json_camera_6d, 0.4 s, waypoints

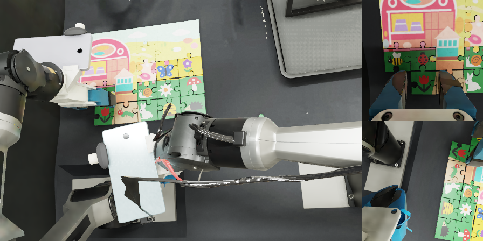R -51 94 663, -27 23 93, -22 -96 17, 0. L -191 -42 729, 14 3 99, 99 -5 -14, 52. Camera 703, -16 -21 -96
{"right": {"position": [-0.051, 0.094, 0.663], "rotation": [-0.936, 0.162, -0.313, -0.223, -0.959, 0.172], "gripper": 0.000}, "left": {"position": [-0.191, -0.042, 0.729], "rotation": [-0.047, -0.998, 0.042, 0.988, -0.053, -0.143], "gripper": 0.052}}

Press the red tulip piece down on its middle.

{"right": {"position": [-0.051, 0.094, 0.663], "rotation": [-0.936, 0.163, -0.311, -0.224, -0.959, 0.172], "gripper": 0.000}, "left": {"position": [-0.191, -0.043, 0.726], "rotation": [-0.055, -0.998, 0.027, 0.988, -0.058, -0.141], "gripper": 0.052}}
